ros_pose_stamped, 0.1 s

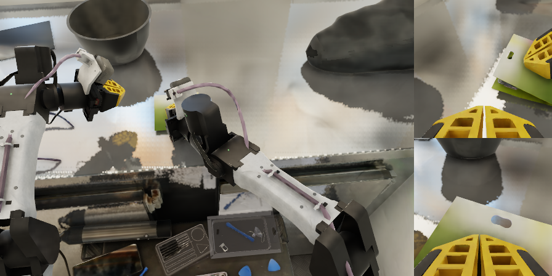R 536 74 270, 85 43 -31, 45 -90 -1, 0. L 552 197 317, 45 -80 -40, -89 -45 -9, 0. Camera 9 26 865, 59 -3 -81, -6 -100 0
right_pose: {position: {x: 0.5363, y: 0.0743, z: 0.2701}, orientation: {x: -0.790, y: -0.182, z: -0.569, w: 0.139}}
right_gripper: {position: 0.0000}
left_pose: {position: {x: 0.5523, y: 0.1972, z: 0.3165}, orientation: {x: 0.700, y: -0.457, z: 0.486, w: 0.254}}
left_gripper: {position: 0.0000}

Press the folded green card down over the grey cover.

right_pose: {position: {x: 0.5354, y: 0.0744, z: 0.2554}, orientation: {x: -0.800, y: -0.187, z: -0.555, w: 0.131}}
left_pose: {position: {x: 0.5518, y: 0.1977, z: 0.3186}, orientation: {x: 0.702, y: -0.457, z: 0.485, w: 0.251}}
